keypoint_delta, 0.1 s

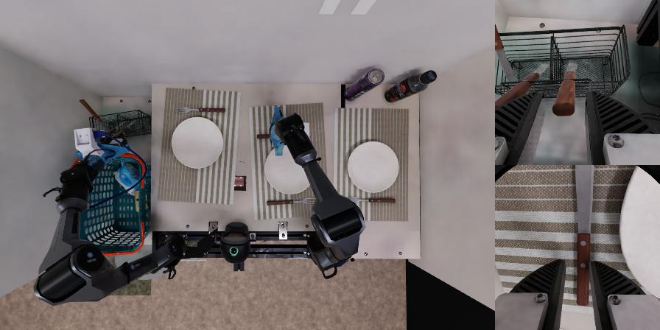R 106 733 134, -2 99 13, 5 13 -99, 25. L -494 713 115, -10 76 64, 99 4 11, 33. Camera 761, 1 100 2, 100 -1 0

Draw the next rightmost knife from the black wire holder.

R498467494493497509496501498 L500508508494501500505501501
